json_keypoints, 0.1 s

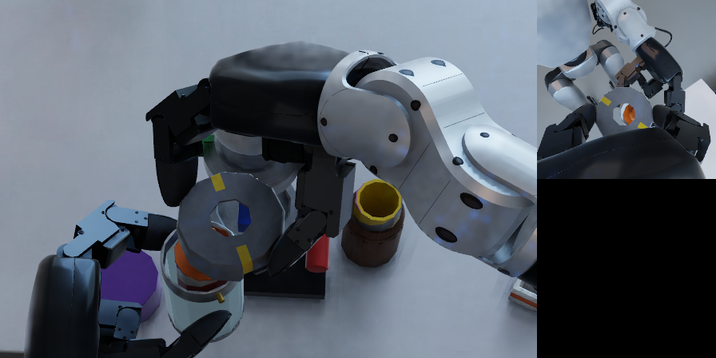R 275 28 283, -50 33 -80, 57 82 -1, 61, tips -17 38 129, -19 110 126, -50 35 57. L 274 51 203, 42 -87 -25, 90 43 -1, 51, tips 9 49 127, 11 110 134, 44 38 56. Camera 4 -1 863, 46 1 -89, 2 -100 0
{"right": {"points": [335.7, -12.0, 378.9, 252.4, -5.2, 283.7, 298.4, 61.5, 282.7], "thumb": [-17.1, 38.4, 128.5], "index": [-19.0, 110.2, 125.9], "middle": [-50.3, 35.5, 56.8]}, "left": {"points": [223.8, 155.9, 233.5, 305.9, 66.6, 202.9, 241.7, 35.7, 203.5], "thumb": [9.4, 49.3, 127.2], "index": [10.9, 110.2, 134.5], "middle": [43.9, 37.8, 56.1]}}

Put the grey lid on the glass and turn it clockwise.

{"right": {"points": [337.9, 10.6, 372.4, 266.0, 30.2, 276.5, 285.2, 63.1, 276.4]}, "left": {"points": [223.8, 155.9, 233.4, 285.6, 56.8, 203.0, 262.0, 45.4, 203.3], "thumb": [9.4, 49.4, 127.2]}}
